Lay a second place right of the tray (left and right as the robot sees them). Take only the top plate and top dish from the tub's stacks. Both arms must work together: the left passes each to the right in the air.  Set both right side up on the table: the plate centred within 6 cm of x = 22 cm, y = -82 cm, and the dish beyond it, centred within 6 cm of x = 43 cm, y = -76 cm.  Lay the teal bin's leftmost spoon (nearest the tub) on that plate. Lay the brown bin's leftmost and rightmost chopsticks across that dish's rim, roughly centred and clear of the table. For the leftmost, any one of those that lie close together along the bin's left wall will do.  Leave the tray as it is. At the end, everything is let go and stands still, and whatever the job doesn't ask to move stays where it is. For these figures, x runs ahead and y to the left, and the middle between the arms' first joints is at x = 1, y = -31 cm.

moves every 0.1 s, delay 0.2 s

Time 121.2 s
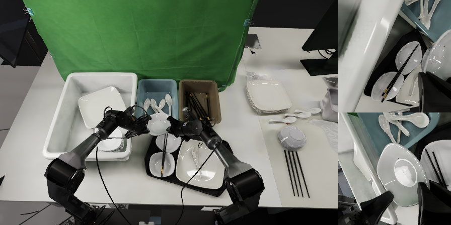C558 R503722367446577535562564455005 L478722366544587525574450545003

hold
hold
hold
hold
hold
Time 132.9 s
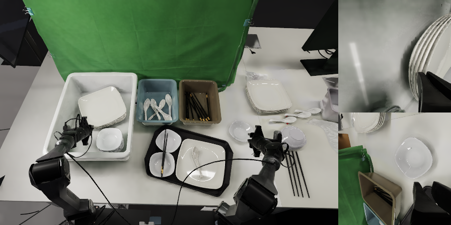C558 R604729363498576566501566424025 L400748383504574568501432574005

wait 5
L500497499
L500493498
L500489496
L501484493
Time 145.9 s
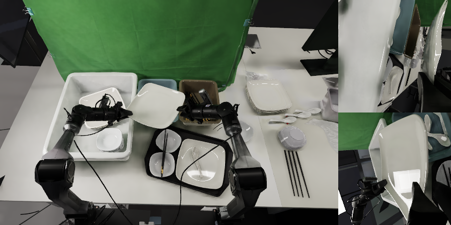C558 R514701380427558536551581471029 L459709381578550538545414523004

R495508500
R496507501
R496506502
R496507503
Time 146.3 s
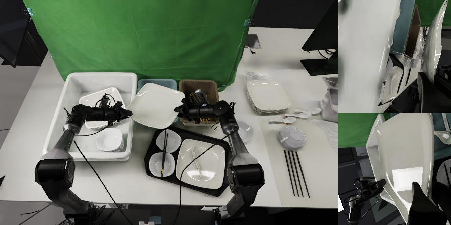C558 R512703380426559533552581471029 L459709381578550538545414523004

R496508503
R498506502
R500504501
R501502500
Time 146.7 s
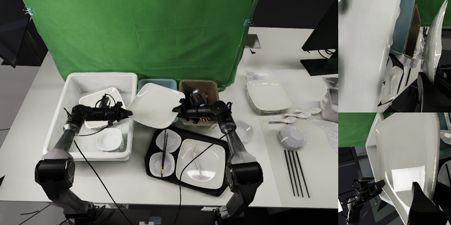C558 R510705381427559533552580471029 L459709381578550538545414523004

R501502499
R501502499
hold
R501501499500500500471
R501501499500500500471
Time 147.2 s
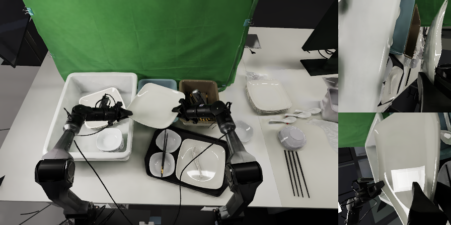C558 R510705382427560533553580471029 L459709381578550538545414523004

R501500499500500500487
R500500499499500501494
R500500499498501501495
R500500499498501501495
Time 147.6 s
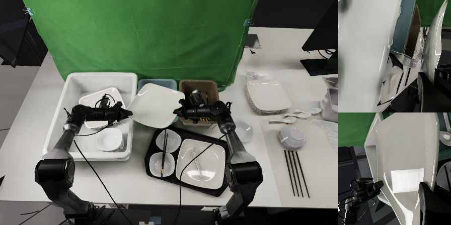C558 R510705382427560533554580473006 L459709381578550537544414524004

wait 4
L500500501501501501527
L500500501501501501527
R500498501 L500501500500500500517
R500493502505498499495 L499507499
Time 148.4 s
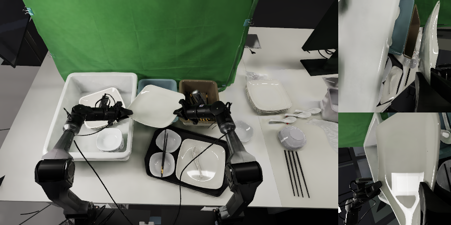C558 R510707381427561531552579466006 L459707382578549539544413521028

R500492502506498499495 L499507499
R499493502505498499495 L499506499
R499493502505498500495 L499506499
R499493501503499500495 L499505499
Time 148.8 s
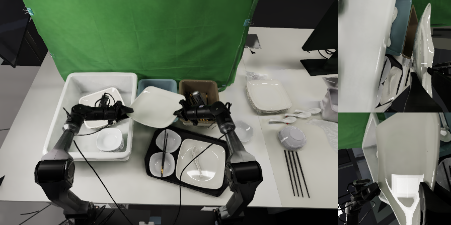C558 R510707381428561531553579468006 L459707382578549538544413521029

R499494501 L500504499
R499495501 L490497496499498501500
R499497500 L481491493499496501500
R499498500 L472484485500493501500
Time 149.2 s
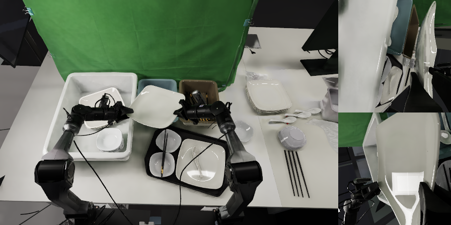C558 R510706381428561532554579471006 L459707381578549538544413522029

L466480480500491502500
L468480469500487504500
L470480461500483505500
R508500501500501500495 L472485457501479505500
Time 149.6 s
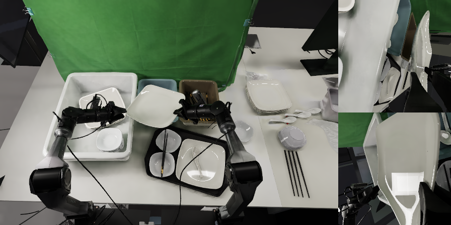C558 R510706382427561532553579470006 L449700376573550547542413526029

R516501502500503499495 L472488457502476505500
R533502504500506499495 L475494465502478504500
R547505505500509498495 L478497472502480503500
R560509503499511497495 L484500485502487503500
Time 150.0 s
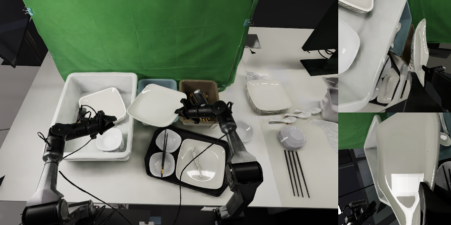C558 R514705383429561535552579469006 L442695360560551562538414534029

R565511500499512497495 L489501495501493502500
R568511496499513497495 L492501501501496502500
R568511492498513497495 L493501502501497502500
R567511487498513497495 L494500502501498502500
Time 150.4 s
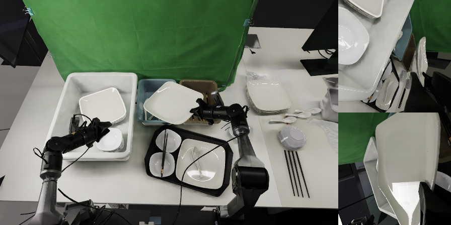C558 R536706384437562546549578461006 L440695356553551567536414537029

R566512483498513498495 L495500502501498502500
R564513478497513498495 L496500502
R563514475497513498495 L497500501
R560513470497513498495
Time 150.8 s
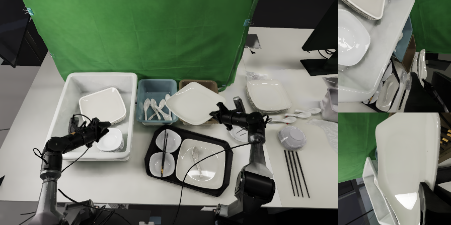C558 R559708380448564557543577453006 L439695356552551568536414537029

R558514466497513498495
R556515461497514499495
R553516458497515499495
R549516454497515500495
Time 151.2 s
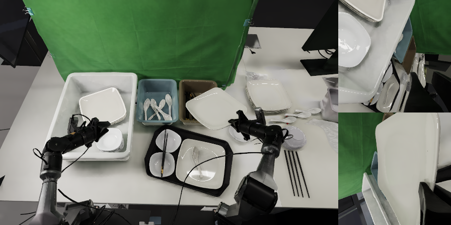C558 R580710370461566565535576445006 L438695356551551569537414537029

R546516452496515500495
R541517447496516501495
R537519444497517502495
R531520441497518502495
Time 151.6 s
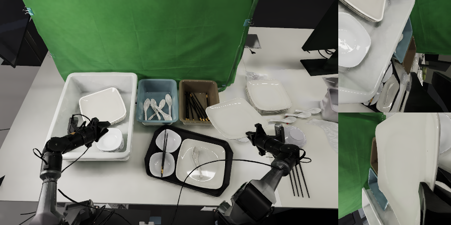C558 R598713355477567571524574437006 L438695356551551569537414537029

R527520440498518502495
R520521439499519503495
R514521439499520503495
R506522443500520504495
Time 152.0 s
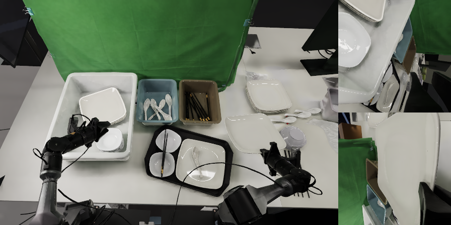C558 R610717334496568573508573433006 L438695356551551569537414537029

R501522446500520504495
R495525451501518504495
R492528455501518504495
R493534467500511505495
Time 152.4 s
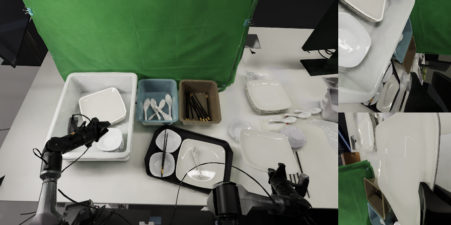C558 R615722315517568572489574433006 L438695356551551569537414537029

R494539477499506506495
R496538486498501505495
R497535490498499505495
R496525496500498505495
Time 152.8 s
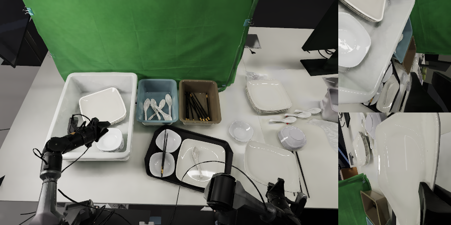C558 R615731304526569567481572433006 L438695356551551569537414537029

R493515500502498505495
R491509503503498506495
R490507505503499506495
R490507505504498506495
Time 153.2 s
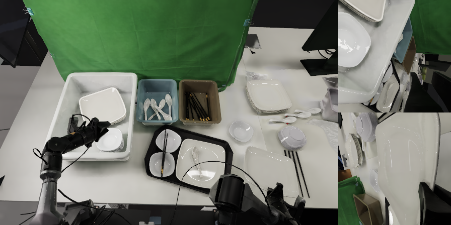C558 R616736302526571565481570431006 L438695356551551569537414537029

R490507505504498506495
R492506504503498505495
R494502504502499503495
R496501503
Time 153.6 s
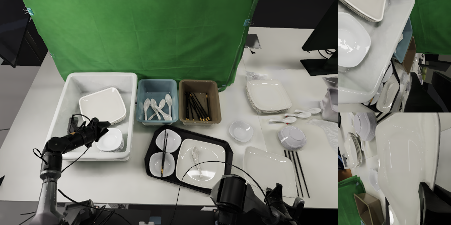C558 R615737302523571566478570432006 L438695356551551569537414537029

R497500502
R498500502
hold
hold
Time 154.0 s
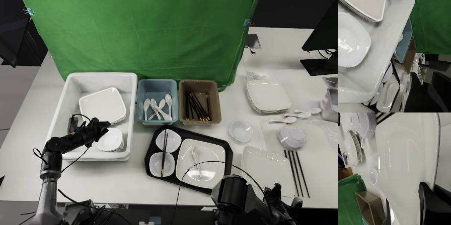C558 R614738303522571567478571433006 L438695356551551569537414537029

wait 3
R501505500
R501511500
R502518499
R503523498
R503524498499499498495
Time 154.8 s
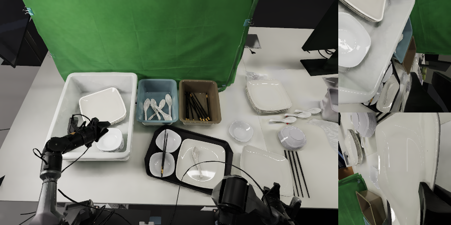C558 R613740304521570568477571434006 L438695356551551569537414537029

R503525498
R502525498
R502525498
R502523498
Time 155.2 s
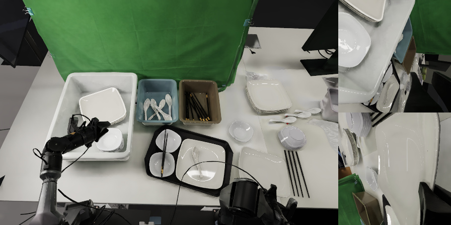C558 R613747304521570569478572434006 L438695356551551569537414537029

R501521498
R500520497497499499495
R498521496496499500495
R497522494495498500495
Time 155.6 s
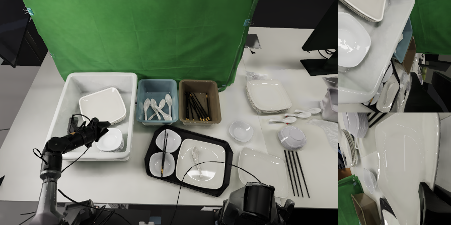C558 R615752305523567570479574436006 L438695356551551569537414537029

R496522493494498501495
R496519492493499501495
R496517491493499501495
R495515491493499502519
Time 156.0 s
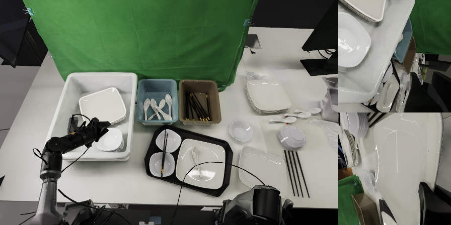C558 R615754306523566572480575437006 L438695356551551569537414537029

R495514491493499502519
R495513492494499502512
R494509496496498502500
R494506498498498501500
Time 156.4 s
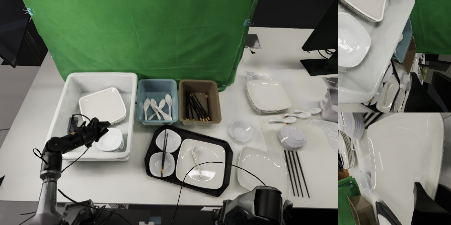C558 R615757304524569568479572434023 L438695356551551569537414537029

R495503499
R497502500
hold
R497496492
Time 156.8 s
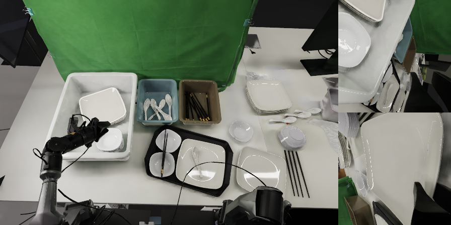C558 R614758304522570568479571433023 L438695356551551569537414537029

R495491485
R493483480
R494477478
R498458484
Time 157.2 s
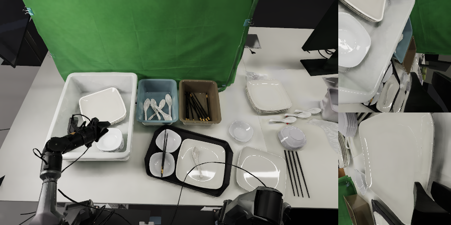C558 R612757300521570568478571433023 L438695356551551569537414537029

R499443490
R500440496
R499446499
R499466500
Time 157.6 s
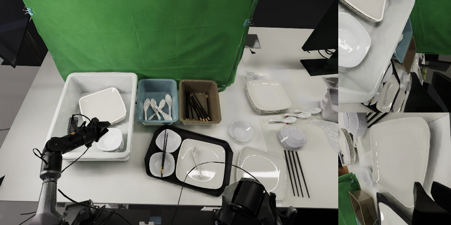C558 R611742296522570568480571433023 L438695356551551569537414537029

R500482500
R501491500
R503494499
R503494499
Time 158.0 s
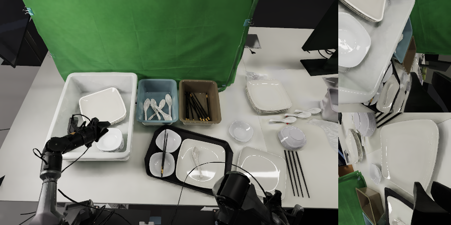C558 R611735296521570568479571433023 L438695356551551569537414537029

R502495500
R500496501
R500497501
R499498501
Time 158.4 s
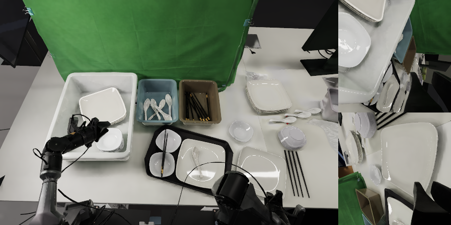C558 R611734295522571567479571433023 L438695356551551569537414537029

R499499501
R498499502
R498499502
R498499502
R498499501
R498499501
R498499501
R498499501
R498501505498495503500
R497503509496492506500
R498505514491487508500
R500508516487485510500
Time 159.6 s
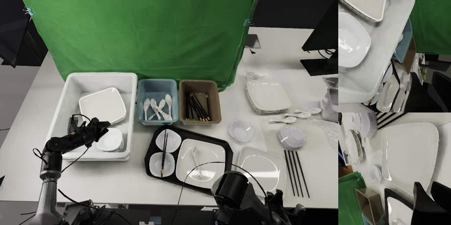C558 R611733297518572567481570431023 L438695356551551569537414537029

R505510518484485508500
R509512520481486505500
R514511526480487499500
R517510531480487495500
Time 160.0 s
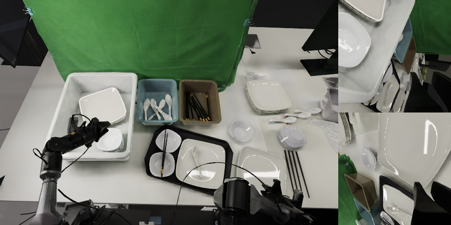C558 R608734306493580559491558419023 L438695356551551569537414537029

R517508542482486491500
R516506551484486488500
R510503559488487485500
R505500565492488483500
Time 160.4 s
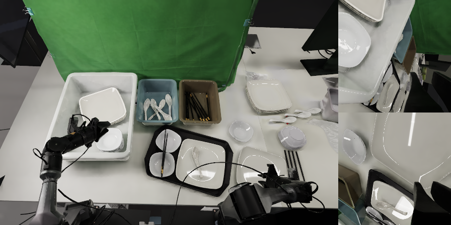C558 R607736319483591538511540409023 L438695356551551569537414537029

R498498568496489483500
R492496569499489483500
R485495567503490485500
R479493567506490486500
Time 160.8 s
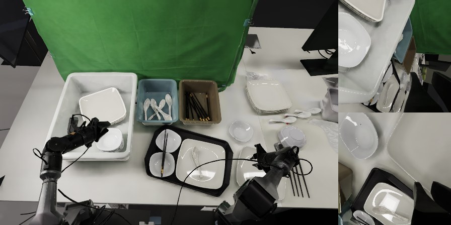C558 R602735339488596526533528410023 L438695356551551569537414537029

R473492565508491487500
R468491564510491488500
R462490561511492490500
R458489559513491491500
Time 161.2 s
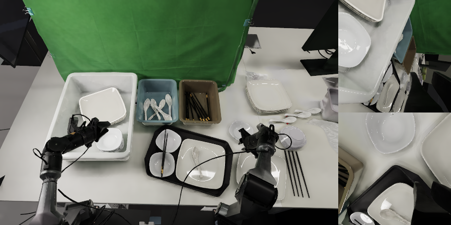C558 R590734357494597525549525416023 L438695356551551569537414537029

R452488555514491493500
R449487552514491494500
R445486547515491496500
R442486544515491497500
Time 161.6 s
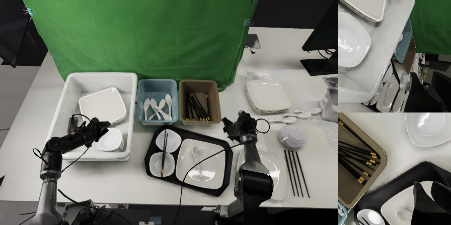C558 R572731371496595531561527425023 L438695356551551569537414537029

R439486540515491498500
R436485537515491500500
R433484533516491501500
R431484531516490503500
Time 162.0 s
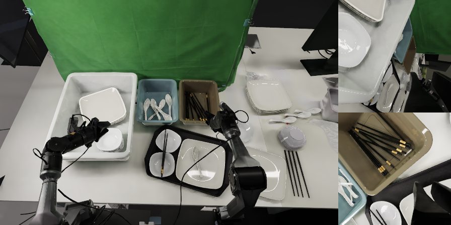C558 R552728380494592538569531435023 L438695356551551569537414537029

R430484528515489503500
R428484526514489504500
R427485525513488505500
R425486524513487505500
